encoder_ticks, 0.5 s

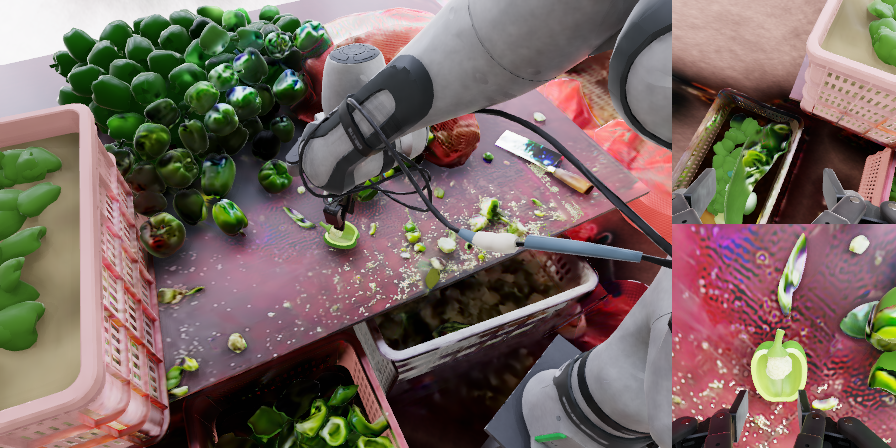R joints 18 15 -16 -135 14 147 -32, 503 -370 444, -3 6 -100, 36 -93 -6, 46. L joints 9 -64 4 -164 -1 128 12, 347 447 754, 48 1 -88, -1 -100 -2, 89. Camera 155 -11 1138, 41 -40 -82, -69 -73 1
2251,2224,1860,515,2208,3718,1686,46,2146,1315,2091,181,2036,3506,2181,89

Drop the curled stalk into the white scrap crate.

2274,2347,1857,683,2212,3677,1835,46,2146,1315,2091,181,2036,3506,2181,89
